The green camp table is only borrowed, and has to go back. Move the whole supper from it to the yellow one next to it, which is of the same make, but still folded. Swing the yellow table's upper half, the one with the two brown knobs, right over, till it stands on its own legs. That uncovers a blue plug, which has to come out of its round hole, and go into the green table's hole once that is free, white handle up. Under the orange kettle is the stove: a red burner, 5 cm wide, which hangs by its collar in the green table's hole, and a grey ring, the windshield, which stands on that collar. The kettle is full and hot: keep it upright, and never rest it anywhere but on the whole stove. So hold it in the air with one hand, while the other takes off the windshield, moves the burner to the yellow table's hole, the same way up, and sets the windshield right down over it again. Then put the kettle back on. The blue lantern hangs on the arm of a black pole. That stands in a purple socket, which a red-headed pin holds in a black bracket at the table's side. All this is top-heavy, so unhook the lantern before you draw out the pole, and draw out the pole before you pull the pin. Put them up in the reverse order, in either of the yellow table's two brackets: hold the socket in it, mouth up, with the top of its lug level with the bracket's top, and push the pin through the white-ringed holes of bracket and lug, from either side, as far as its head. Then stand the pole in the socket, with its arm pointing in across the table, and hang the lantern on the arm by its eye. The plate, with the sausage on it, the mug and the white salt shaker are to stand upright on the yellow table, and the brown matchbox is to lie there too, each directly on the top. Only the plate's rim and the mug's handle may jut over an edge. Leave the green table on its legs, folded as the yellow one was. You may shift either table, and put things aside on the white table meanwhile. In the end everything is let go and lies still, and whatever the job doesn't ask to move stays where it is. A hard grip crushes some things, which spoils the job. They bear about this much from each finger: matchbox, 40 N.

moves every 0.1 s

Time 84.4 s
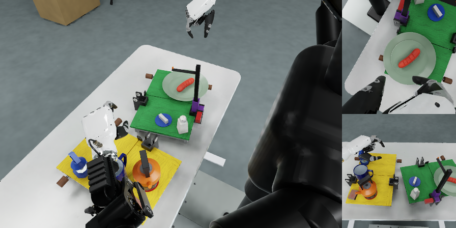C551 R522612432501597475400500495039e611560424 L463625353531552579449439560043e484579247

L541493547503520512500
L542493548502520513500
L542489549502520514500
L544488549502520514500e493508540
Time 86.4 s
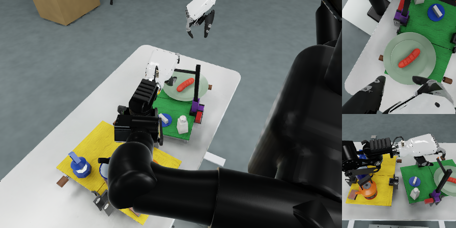C551 R522612432501597475400500495039e611560424 L502622396543568560517429568043e481584285

L507510508499500499460
L503504502499500499460e500508500
L500501500500500500493e499507497
hold
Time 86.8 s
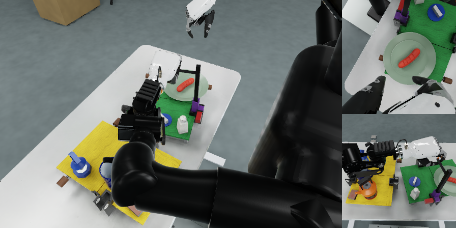C551 R522612432501597475400500495039e611560424 L503623397543568560517429568009e481587286

hold
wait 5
L500492500
L500483500
L500472500
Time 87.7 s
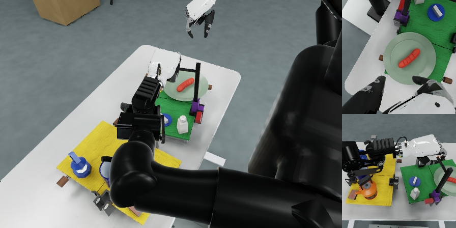C551 R522612432501597475400500495039e611560424 L503620397543568559516430569009e481585286

L500468501
L500467501
L501467501
L503468501501500497496
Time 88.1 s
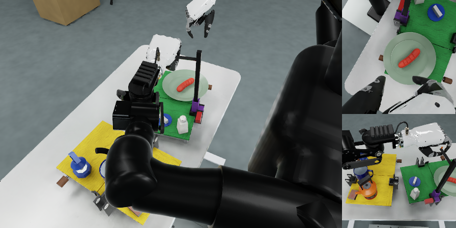C551 R522612432501597475400500495039e611560424 L503608397544568559516430569009e481579284

L505469501501500493496
L511478503499500481496
L517485504499500471496
L520493504498500467496
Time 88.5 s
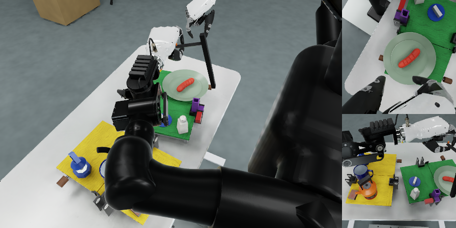C551 R522612432501597475400500495039e611560424 L507600398562552559492429570009e481581284

L520494504497500465496
L517494504496500464496
L513495503496501465496
L510496502496501465496
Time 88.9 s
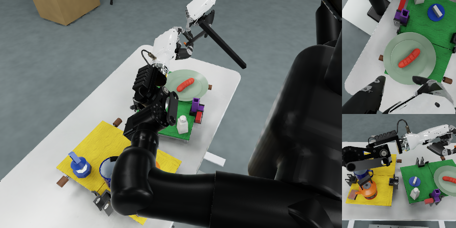C551 R522612432501597475400500495039e611560424 L513597400581517557459447574009e481592285

L509496501496501465496
L508497500495502465496
L506497500495502465496
L503498500496502465496
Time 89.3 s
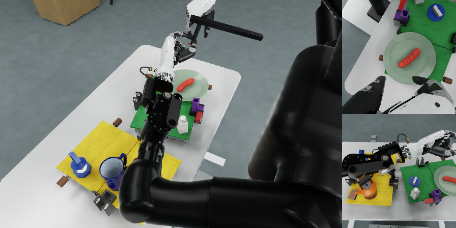C551 R522612432501597475400500495040e611560424 L514595400580479555441479578009e483602285

L502499499496503465496
L500500499496503465496
L499500498496504465496
L497502498497504465496
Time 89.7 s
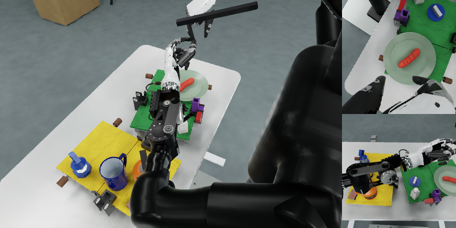C551 R522612432501597475400500495040e611560424 L513595399562444555443516581009e487613284

L495502498497503465496
L494504497498503464496
L493504496499504464496
L491506496499504465496
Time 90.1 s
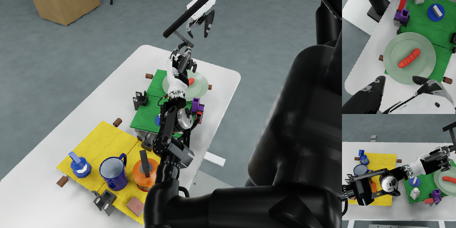C551 R522612432501597475400500495040e611560424 L508596398529422555463544582009e493623282

L490506496499503465496
L488509495500502465496e513516496
L487511494501501465496e513514496
L485513494501501465496
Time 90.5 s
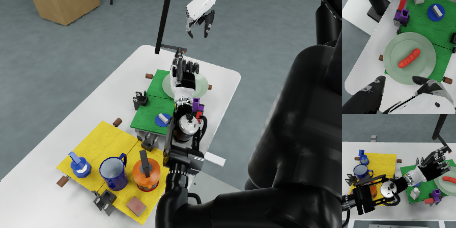C551 R522612432501597475400500495040e611560424 L502601396487418556492557582009e499630280

L484512494502501465496
L483516492502499465496
L483519491503498465496
L481523490503497464496e512510494
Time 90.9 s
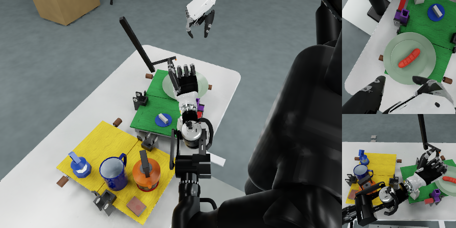C551 R522612432501597475400500495040e611560424 L493610393446435553520552583009e508637278

L480525489503497464496e508506493
L480527487503496467496
L478528484504494467496
L479531482505492466496
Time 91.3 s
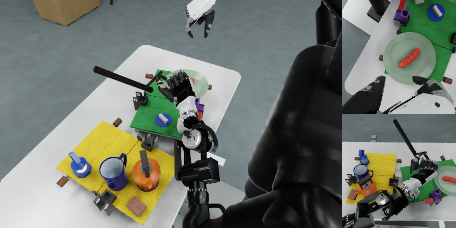C551 R522612432501597475400500495040e611560424 L483623387417469545535533587009e513641275

L478534480505491466496e510506492
L478532479505490469496e503502491
L477526478505490475496
L476522476506489479496
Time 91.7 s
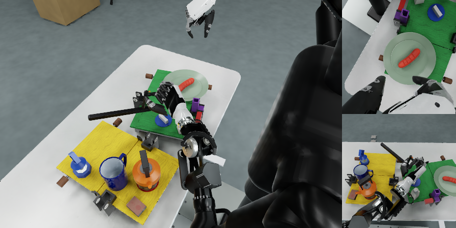C551 R522612432501597475400500495040e611560424 L474637378405505531531512594009e517643271

L476520474506488481496
L482520480504491485496e496498493
L487520486503493489496e490496493
L490513492502496495496
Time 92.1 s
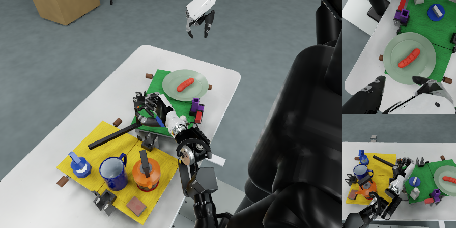C551 R522612432501597475400500495040e611560424 L467646370405524519520502598009e518643269

L493508495502498497496
L496503497
Le494497499
L500497501e493497500
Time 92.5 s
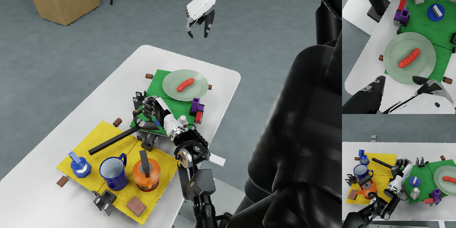C551 R522612432501597475400500495040e611560424 L466648369405526518519501598009e518643268

L500496501
L500496501
L500497501
L500497501
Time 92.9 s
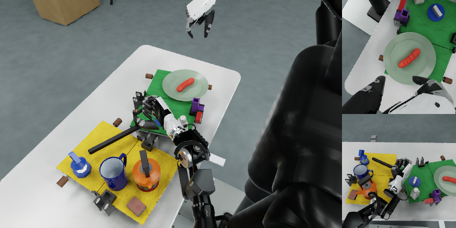C551 R522612432501597475400500495040e611560424 L466648369405526518519500598009e517643268

L500498501
hold
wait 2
L500506500499499501496
L500512499
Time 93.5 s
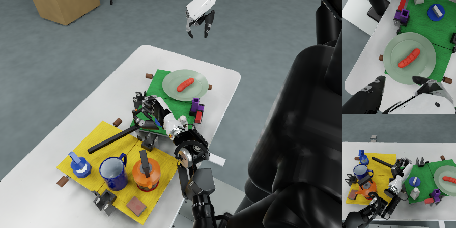C551 R522612432501597475400500495040e611560424 L465648369405524518518501598009e517643268

L501516499
L502516499e494497499
L502513500e491496500
L498507500
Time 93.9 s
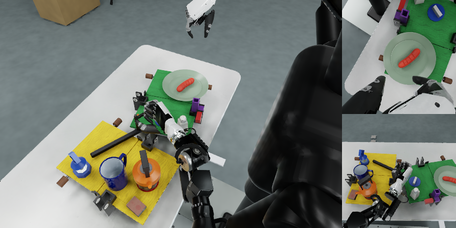C551 R522612432501597475400500495040e611560424 L466653369405525518518501598009e516642268

R500507494500502499500 L499504500499500501535
R500514487501505499500 L500503500499500501535
R502526476503508498500 L506492499500500500520
R503534470504510498500 L511483498499500500505e487493497
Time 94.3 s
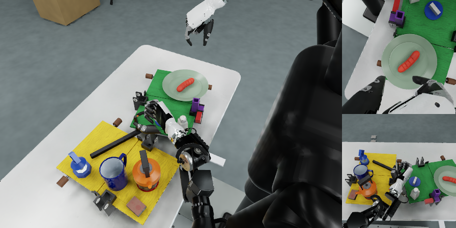C551 R521620426500598478400501505040e613561424 L467652369405525517518501598033e515641267

R504538467504509497500 L519474498495505501500e476487493
R503537467504510497500 L522470499491510502500
R503538466504510497500 L532471504485522508505
R502538464504509497500 L541475510478533514505
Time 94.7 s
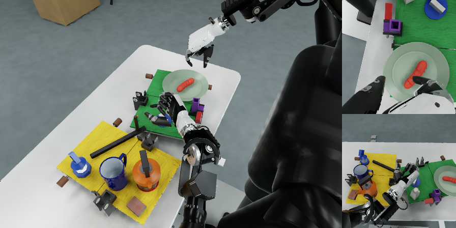C551 R521634414499599485403502523040e608561424 L480641370410523536541521589034e503634263

R502538464503508497500 L543480507479534522500
R502538463503507497500 L544481507483534528500
R500535467502504498500 L544491499483533531500
R485516470503498502500 L541494492485532533500
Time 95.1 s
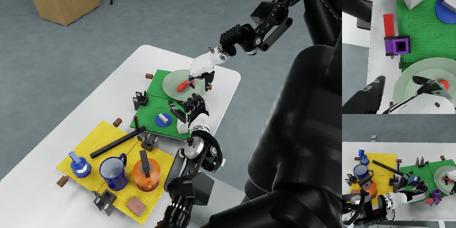C551 R523650402501599487406506535040e590556422 L500635372433505574560562550035e490618261

R486510477502497502500 L538509487484531533500e478459497
R492511483502497501500e463488479 L535519485484530534500e482463503
R497507492e477490484 L529535491486527532500
R498501494 L526548499487525529500
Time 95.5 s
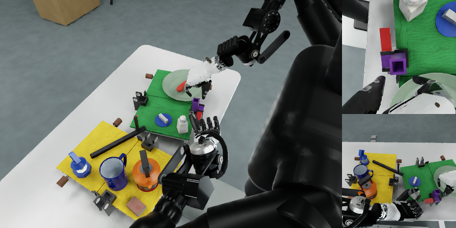C551 R521654397500599489406504533040e576551414 L515646368470500595535593511035e484607263

R498498498 L522553507489519522500
L518548513493515517500
Re491488486 L513535512496510511500
Re488486482 L508522509497506506500
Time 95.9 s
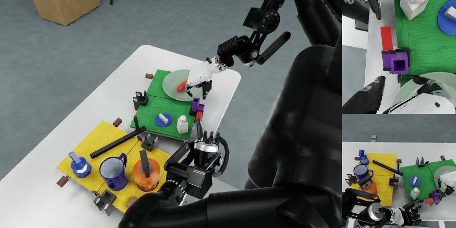C551 R521654397501599488406505533040e574549412 L522663372489504599515599497035e484610274

R495496497 L504511504498503503500
L500504501
R502501502
R501501502
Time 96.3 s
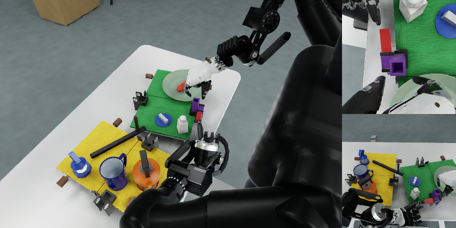C551 R520654396500599489406504533040e573547411 L522664373490505599513599496035e485610276

hold
hold
hold
hold
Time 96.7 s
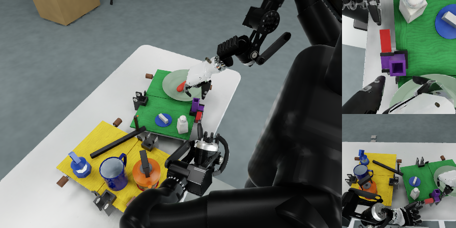C551 R520654396500599489406504533040e572547410 L522665373490505599513599496035e485610276

hold
hold
R499504496 L499501509
R498508492 L498501518
R499512490e478502485 L499499522
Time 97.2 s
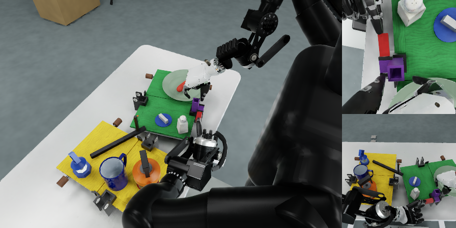C551 R520655395500599488406504533040e569548408 L521666377490506599513599495035e485611279

R500512491e476500481 L499499520
R498505492501498500460 L500499511501500499462
R499502497501499500460 L500498504501500499462
R500501500500500500481 L500499501500500500487e499496503
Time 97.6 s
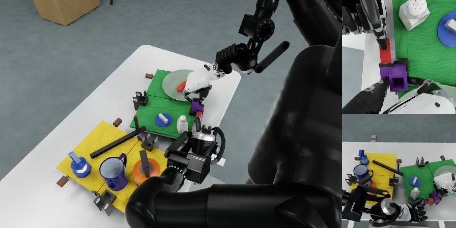C551 R519658393500599489406504533023e564548404 L521666381490506599513599496018e486611282

R500501500500500500481 L500499501500500500487e499496503
R500500500500500500481 L500499501501500500487
hold
hold
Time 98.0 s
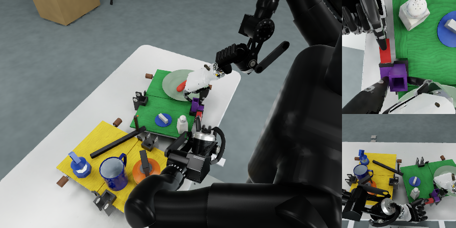C551 R519657393500599489406504533023e564548404 L521666381490505599513599496018e486610283

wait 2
L499499498
R501499500 L499499495
L497499490
Re495493488 L497499487
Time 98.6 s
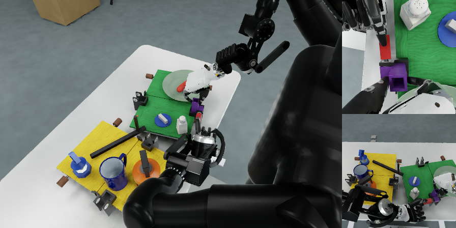C551 R519657392500599488406504533023e564547404 L521666378490505599513599496018e485610280

Re493493486 L496499485
L495499483
L495500482
L495500482
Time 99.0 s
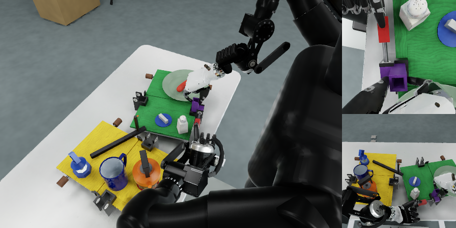C551 R519657393500599489406504533023e563546401 L519665371490505599513599496018e484608275

L495500484
Re495495488 L495500486
Re495495489 L497500492
L499500497
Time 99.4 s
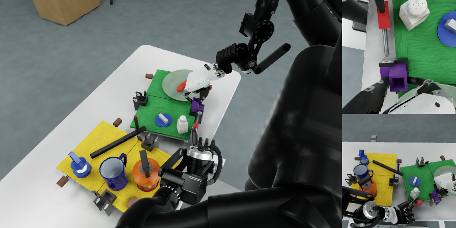C551 R519657393500599489406504533023e562545399 L517666367490505599513599496018e483607270

hold
hold
hold
hold
hold
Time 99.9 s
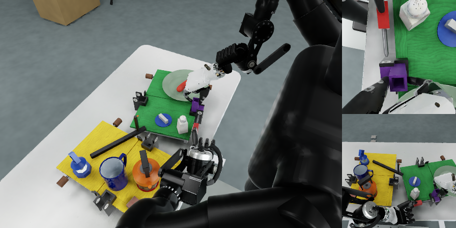C551 R519657393500599489406504533023e562545399 L517666367490505599513599497018e483607270

hold
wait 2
Re507505513
Re513511525
Re516515530
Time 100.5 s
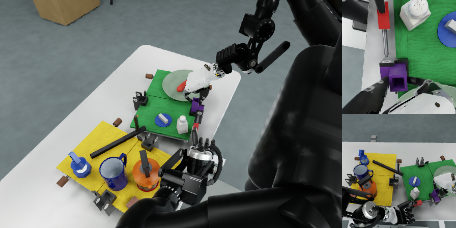C551 R519657392500599489405504532023e564547403 L517665367490505599513599497018e483607270

R500501502e513513523
hold
hold
hold
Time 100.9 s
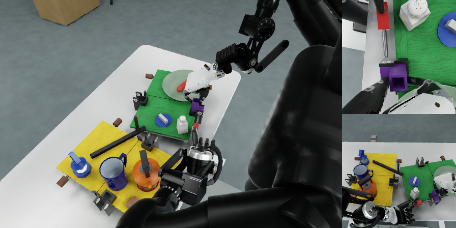C551 R519657392500599488406504533023e566549407 L517665367490505599513599497018e483607270

hold
hold
hold
hold
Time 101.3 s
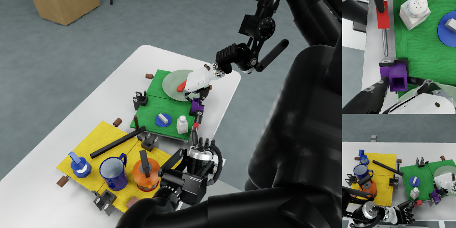C551 R519657393500599489406504533023e567550408 L517665367490505599513599497018e483607270

hold
hold
hold
R500497500500499499490
R500494500
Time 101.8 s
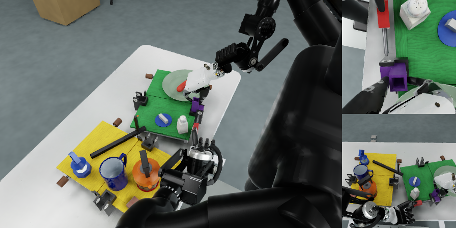C551 R519657393501599489405504532023e567549408 L517665367490505599513599497018e483607270

R499495500
R499495500499499500490e496486485
R498494500e496483482
R497491498500498499490
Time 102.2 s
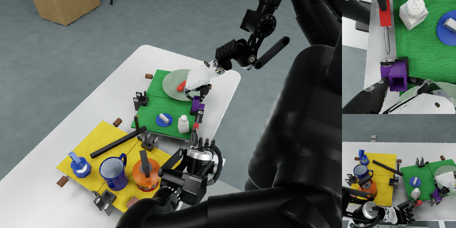C551 R520655393502599488405506532023e567545404 L517665367490505599513599497018e483607270

R497493498
R497494499
R497495499e500493493
R497497499e499494493
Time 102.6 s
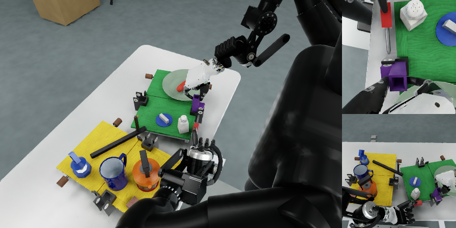C551 R520654393503599487405507532023e568543403 L517665367490505599513599497018e483607270

R497498499
R498498499
R498498499
R498498499
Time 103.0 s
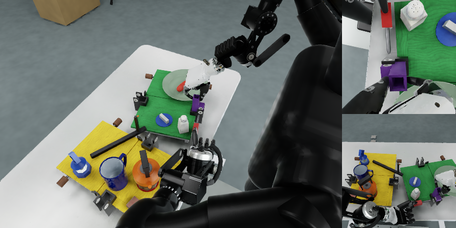C551 R520654393503599488405507532023e568543403 L517665367490505599513599497018e483607270

R498499499
R498499499
R498499499e507506513
R498499500e514514524
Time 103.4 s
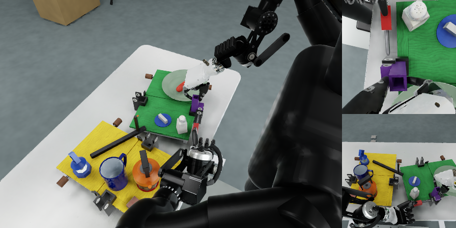C551 R519653392503599488405506530023e569544405 L517665367490505599513599497018e483607270

R501501503e517518529
R502501503e517521529
R502501503
R501500503
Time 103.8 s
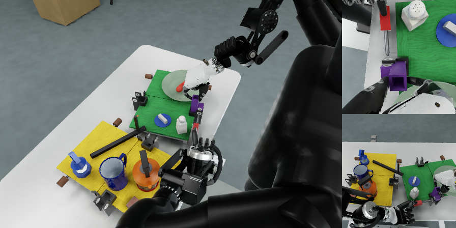C551 R519653392502599486405506531023e573549412 L517665367490505599513599497018e483607270

R500499502
R500499502
R500499502
hold
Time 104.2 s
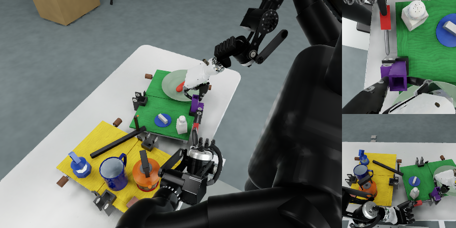C551 R519653393502599487405506531023e574550413 L517665367490505599513599497018e483607270

hold
hold
hold
hold
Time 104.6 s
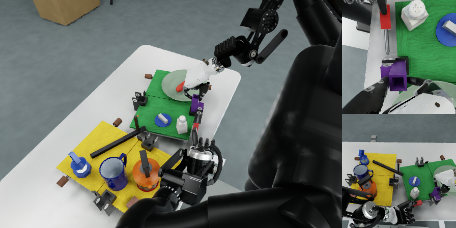C551 R519653393503599487405506531023e574550413 L517665367490505599513599497018e483607270

hold
R495492501497498493490 L502500494502496494490
R490484503495497487490 L503500488505492489490
R484477505493497486490e498481484 L505502481507488483490
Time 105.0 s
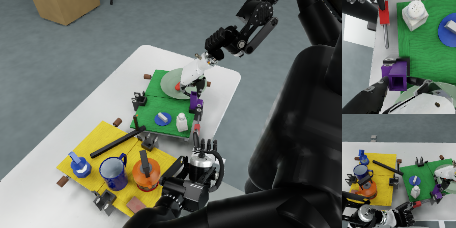C551 R517649394516597482406520529024e575548412 L518665364483500599524597504018e485609265

R482477506491497484490e491486483 L506502478508485480490
R481474509489495487490 L507503476507484479490
R483475510486494490490 L506502477507484479490
R483478505489490499490 L504501478508483479490
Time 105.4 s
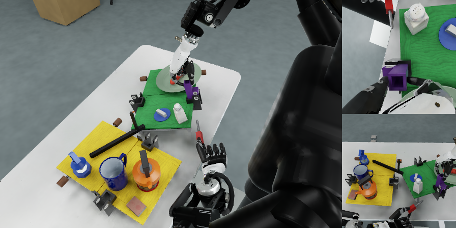C551 R511640399534589471410540516024e573546410 L520664355460497592549584524018e491616253

R480481500494487507490 L504500479508483479490
R472484484497478512490 L503501481507484478490
R465488471500471514490 L500502483507485478490
R459489455500469514490 L495503486508486478490
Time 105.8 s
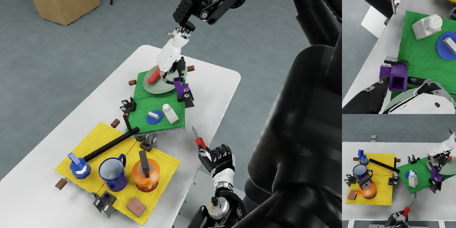C551 R500635395529594482405527485024e570549409 L521664348440503580565561546018e498622244

R459490448500469513490 L492504488508486478490
R462490441499469512490 L487504490507486478490
R465490436498470511490 L484505492507486478490
R471491433499471511490 L479505495507486478490
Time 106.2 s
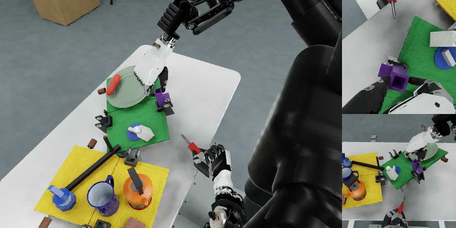C551 R485632377518598495415513449025e560551402 L515665345428517567569531566018e503624240

R477494433499473510490 L477505498507486478490
R483498438499475508490 L474502501507485480490
R487502443499477508490 L474502503506484480490
R494507463497481503490 L480500504505487485490
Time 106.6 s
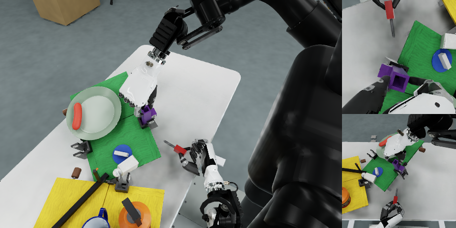C551 R477632359507600501433505426025e552554395 L504666345422533553557505582018e507627239

R500510481496484498490 L487499504503490490490
R502507491497491498490 L493500502501494495490
R504504491498496499490e498507502
R505501490498497499490e499504502
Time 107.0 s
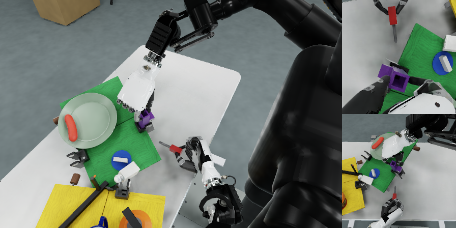C551 R476634358507600500440505420026e550558394 L501666345420537548552500586018e509629239

R505501490498497499490
R504500490498497499490
R504500490498497499490
R504500490498497499490
